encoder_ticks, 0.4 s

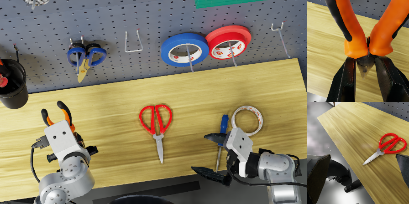R joints -14 -43 1 1 27 24 69, 243 -110 169, 22 90 -38, 89 -34 -30, 82. L joints -14 25 -3 -36 -84 48 86, 259 193 167, 62 32 -72, 48 -88 2, 21. Camera 92 -8 1060, 28 2 -96, 6 -100 0
1892,1564,2058,2057,2361,2322,2834,82,1884,2327,2009,1642,1088,2598,3025,21

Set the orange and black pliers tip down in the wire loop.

1892,1564,2059,2057,2361,2322,2834,82,1711,2349,1939,1628,1052,2679,3066,0
